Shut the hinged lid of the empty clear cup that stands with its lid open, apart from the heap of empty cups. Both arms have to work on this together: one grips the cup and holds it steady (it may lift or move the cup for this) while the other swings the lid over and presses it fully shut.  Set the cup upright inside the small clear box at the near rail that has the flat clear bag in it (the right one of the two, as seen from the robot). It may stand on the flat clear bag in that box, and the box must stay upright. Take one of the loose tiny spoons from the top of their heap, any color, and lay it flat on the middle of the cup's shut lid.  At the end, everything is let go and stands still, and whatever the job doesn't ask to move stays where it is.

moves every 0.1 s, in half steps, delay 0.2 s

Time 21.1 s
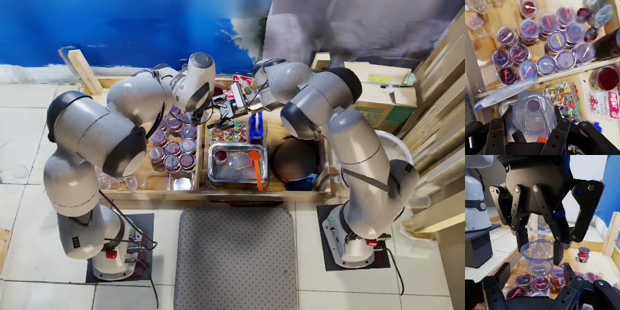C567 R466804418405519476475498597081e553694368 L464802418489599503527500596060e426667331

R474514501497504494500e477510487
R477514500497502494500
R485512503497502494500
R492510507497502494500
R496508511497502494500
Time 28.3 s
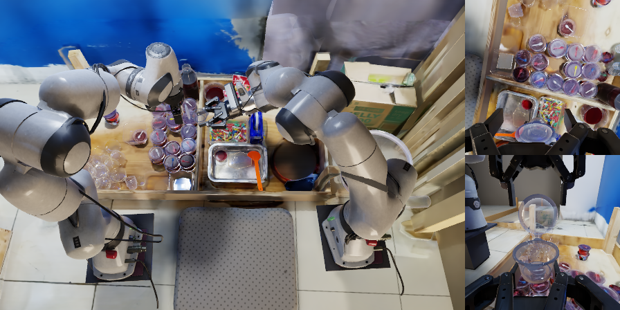C567 R461806418405521477476500597049e550696366 L446789413500600500476500597088e400658324

hold
hold
L505500503500500500460
L509500505500500500460
L517500507500500500460
L525500509500500500460
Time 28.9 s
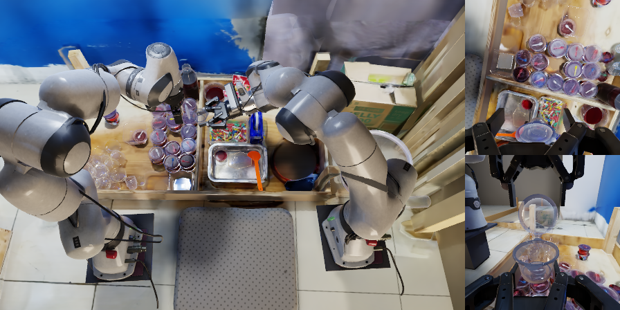C567 R461806418405521477476500597049e550696366 L446789413500600500476500597080e400658324

L544502516500500500462
L562508520499500502473
L576514525501500503483
L579520527500500504493
L561520526
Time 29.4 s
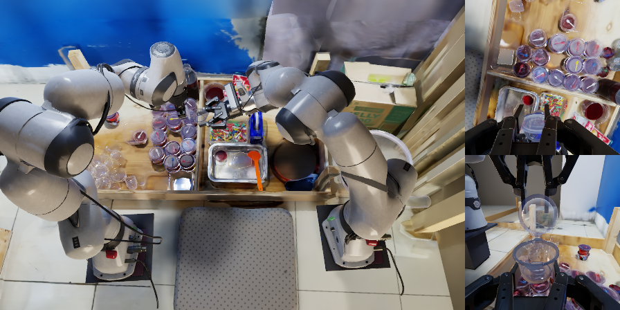C567 R461806418405521477476500597049e550696366 L452788414501600500476500597026e404658325

L551526524
L542530524
L535528520
L527530518
L521530516
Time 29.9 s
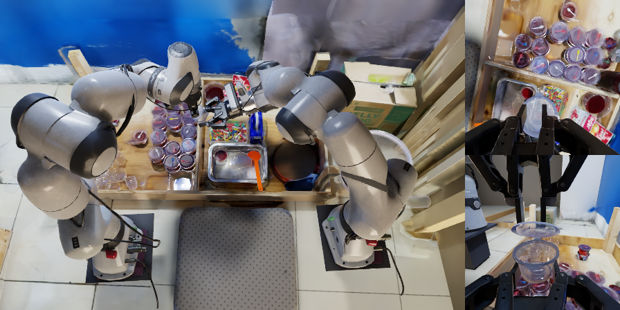C567 R461806418405521477476500597049e550696366 L461791416499600500476499597026e413661327

L516530516
L513528517
L511528518
L508528518
L508530518
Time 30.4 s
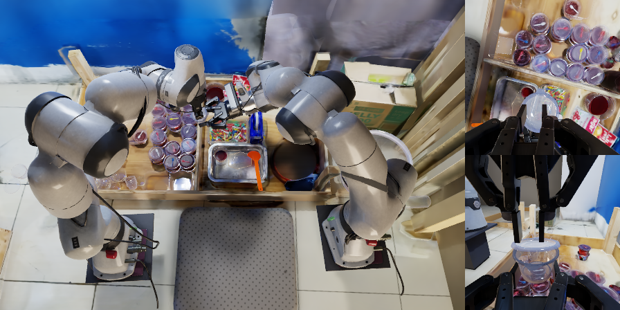C567 R461806418405521477476500597049e550696366 L463795416498600499475500597026e418663328

L507526520502504497500
L507520520503504495500
L506516522503504495500
L506514522505504496500
L506514522505502496500
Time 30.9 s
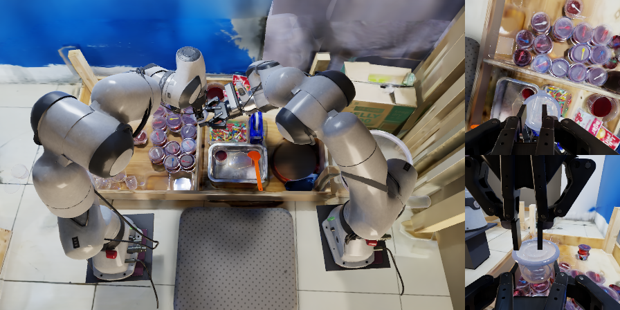C567 R462806418405521477476500597049e550696366 L464797416498600498475501597026e420664329

L507514520
L504512516
R497498498 L502510513
R496496495 L499508509
R496494495 L499508506
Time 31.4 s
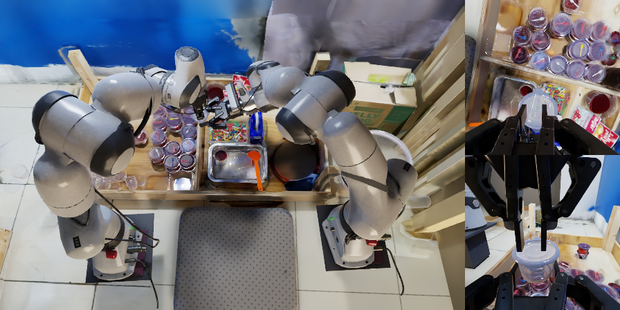C567 R462807419405522477477500597049e550696366 L464798418500600500476500597026e421664330

R496494495 L498506503
R493494496 L496506502
R493494496 L497506501
R495494497 L497506501
R497494498 L497506501
R497494498 L497506501
R497494498 L497498501499500502540
R497494498 L497490501499500502540
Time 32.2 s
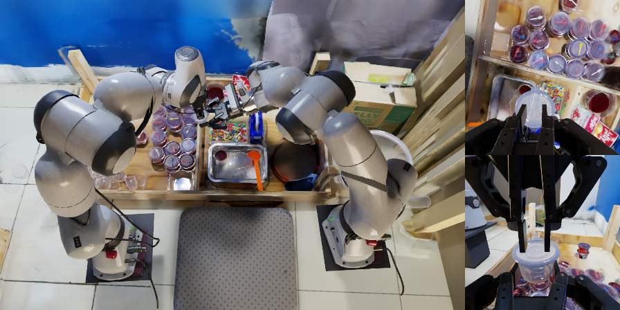C567 R462807418405522477477500597049e550696366 L465798418500600500476500597026e421664330

R497494501 L498490499499500502540
R500498504 L499490495499500502540
R504504509 L499494490498500503531
R506510510 L497498489498500503522
R508514509 L497504489498500503512
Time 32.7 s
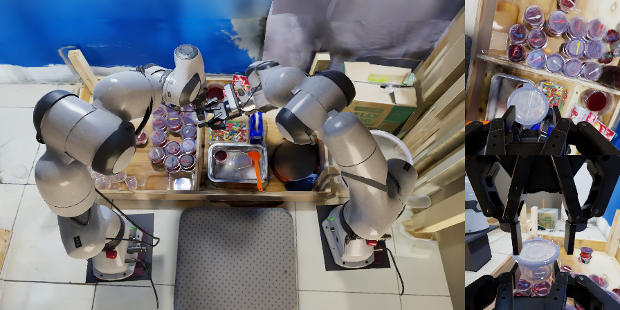C567 R460805417405519476475500597049e550696366 L465797420501600501476499597069e421664330

R509516508 L499508490
R509518508 L499508490
R507516504 L501508494
R506514501 L501508494
R503512499 L503504495
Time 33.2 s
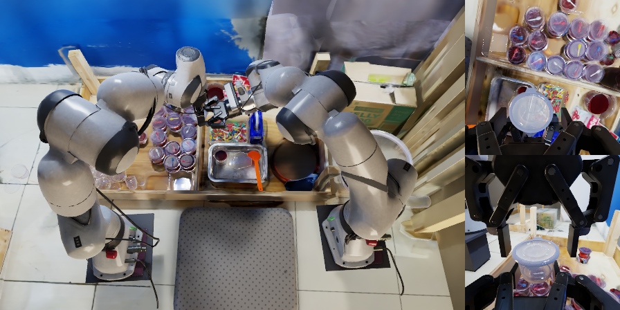C567 R461805418405520476476499597049e550696366 L464800419499600500476499597081e422665331

R501508498 L503498495
R501506498 L503494495
L503490495
L503488495
L503488495
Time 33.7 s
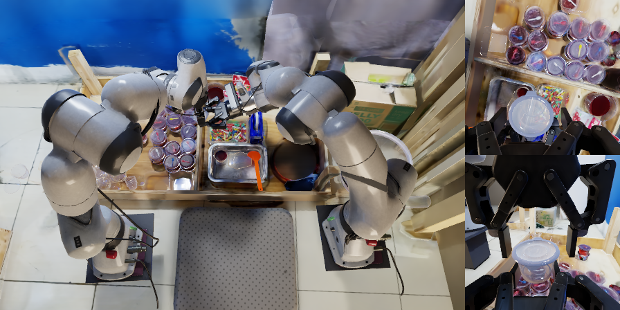C567 R462806418405521477476500597049e550696366 L464802419498600500476499597081e424666331

L503490495
L501490494
L500492493
L500494493
L498496492
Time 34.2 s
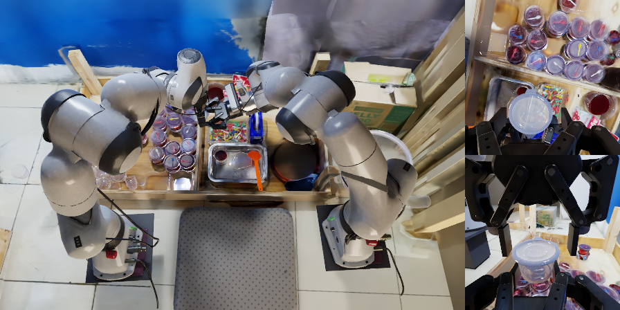C567 R462807418405521477476500597049e550696366 L465801419499600501476499597081e423666331

L496500491
L496502491
L495502493
L497500494
hold
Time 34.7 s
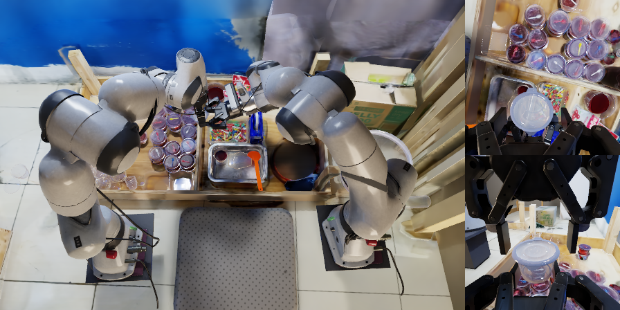C567 R462807418405521477476500597049e550696366 L464800419500600500476499597081e423665331

hold
hold
L500500500500500500460
L500500500500500500460
L500500500500500500460
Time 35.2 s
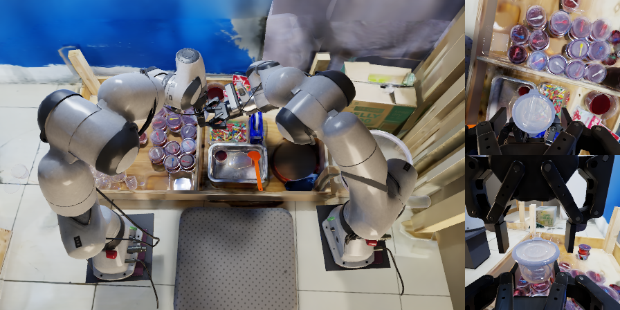C567 R462807418405521477476500597049e550696366 L464800418500600500476500597078e422665331

L500500500500500500460
L499500502500500500460
L499500502500500500460
L499500502500500500460
hold
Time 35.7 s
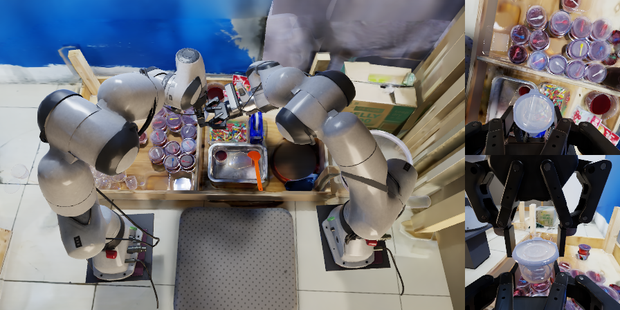C567 R462807418405521477476500597049e550696366 L464800418500600500476500597061e422665331

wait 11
R500498500500500500540
R500498500500500500540
R530492508500500500540
R558488515500500500532
R575484518500500500524
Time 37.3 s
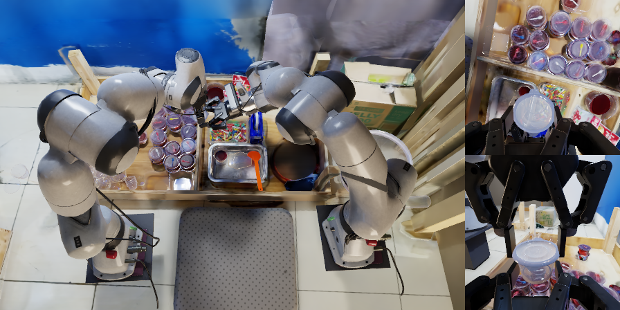C567 R462806418405521477476500597065e550696366 L464800418500600500476500597061e422665331

R594488517500500496515 L493512484500516500490
R603488513501500491506 L485522470500530500490
R582488506501500491500 L485522470500528500490
R571500504500504479500 L481526464503536499490
R565514503502506469500 L481526461504542498490
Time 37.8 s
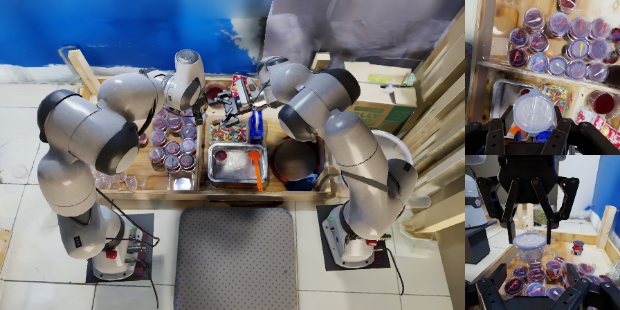C567 R473805424405523479478500598089e552694367 L463802416499600499483501599061e422665331

R564532505502510457500 L476528454505550496490
R563538506499514449500 L473530450505552496490
R562542505500516444500 L470530448505554496490
R563542506498516443500 L470528448506554497490
R565542507499518442500 L472528449506554497490
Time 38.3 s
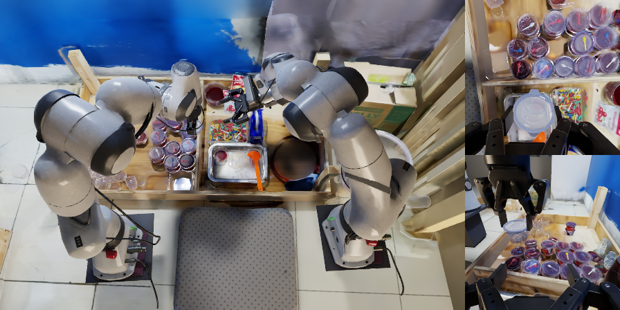C567 R483810428410541486485500599089e554689364 L458808408498600498509503600061e421664330

R567542511500518444500 L473528447505556496490
R568544514500518444500 L473528447505556496490
R567544515500520444500 L472528449505556496490
R564548516501520443500 L472526449505554496490
R557548517501518443500 L472526449505554496490
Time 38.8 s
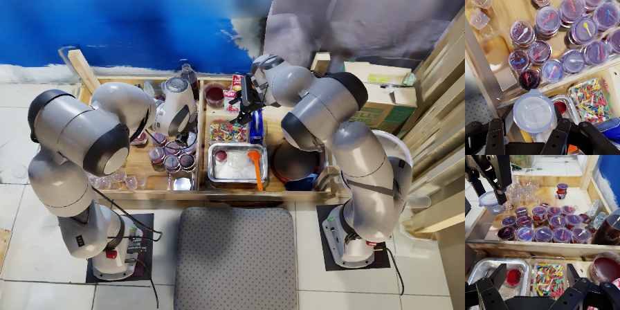C567 R494819432429571497497502600089e551685355 L452816398498600498545503589061e418663330

R547554515499518442500 L473526450505554496490
R538562517499518442500 L473528450505554496490
R526570524499518442500 L473528450505554496490
R515578527499516442500 L473528450506554494490
R505582531500516440500 L473528450504554493490
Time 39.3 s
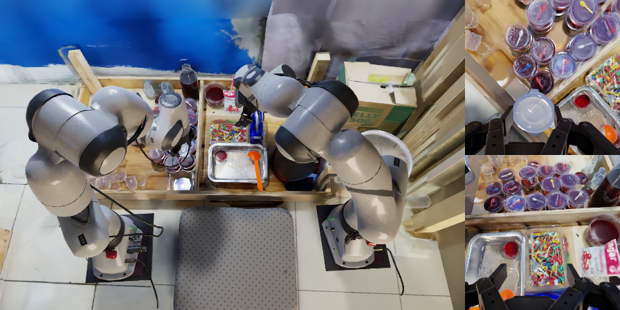C567 R500827432455589501508503600089e544688349 L446822388498600498572503569061e417663330

R497586533500516440500 L473530450503552495490
R494588535500516440500e427618486 L474538453505552496490
R490588533498516439500e432628493 L478548458505552496490
R495568532500512456500 L482560462505550499490
R504546533503508471500 L483566469504546500490
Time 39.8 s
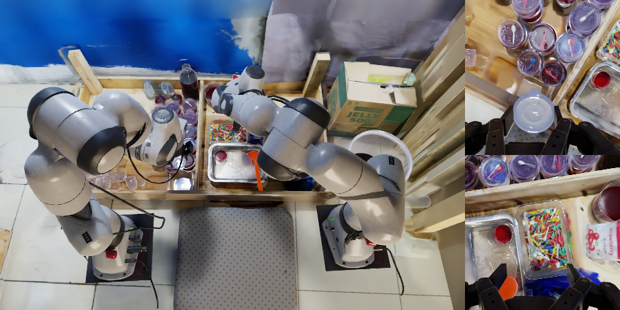C567 R498838432484599499515503599089e534699344 L442827379500600498590501544061e417663332

R511526529504506484500 L487566479504538500490
R516512525502506489500 L493560484504532500490
R514504520501504494500 L494552490504526500490
R512502516501504494500 L498544492503520499490
R507504511 L501536494503518499490
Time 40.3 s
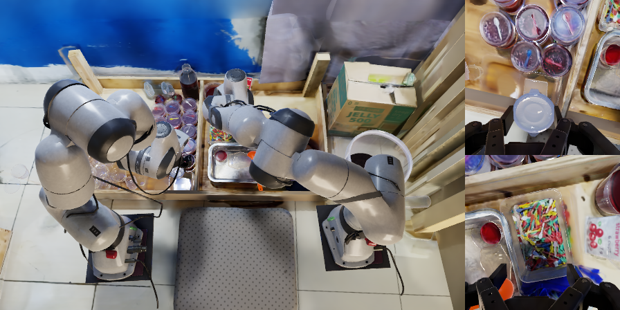C567 R497845434498600500519501598089e529710343 L439837373500600499598500520061e420668340

R505506507 L504532498503516499490
R502506504 L504528500504514498490
R501506503 L506528501504514498490
L506530501504514498490
L505524503503510499490
